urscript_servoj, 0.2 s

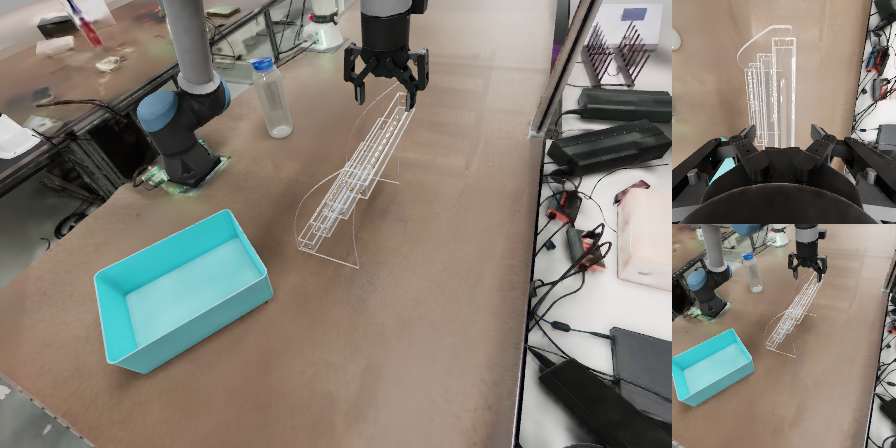R joints -192 -69 69 -90 -90 258, 658 -1 335, 0 1 -100, 100 0 0, 85. Camera 840 -540 661, -34 56 -76, 91 41 -11
servoj([-3.3481, -1.2043, 1.1998, -1.5625, -1.5674, 4.5097])
rq_move(1)

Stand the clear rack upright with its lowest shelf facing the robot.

halt
